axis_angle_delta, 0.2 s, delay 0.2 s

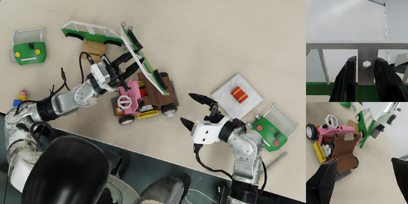R 284 -134 203, 28 90 -33, 75 1 67, 67. L 343 25 268, 71 -58 40, -59 -80 -11, 20. Camera 55 -128 928, 28 11 -95, 36 -93 0

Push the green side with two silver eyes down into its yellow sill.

right position: 0.0 0.0 0.0; rotation: 0.22 0.84 -0.50 0.1; gripper: 6.8
left position: 0.0 -0.6 -1.2; rotation: -0.04 -0.42 -0.91 3.1; gripper: 0.0
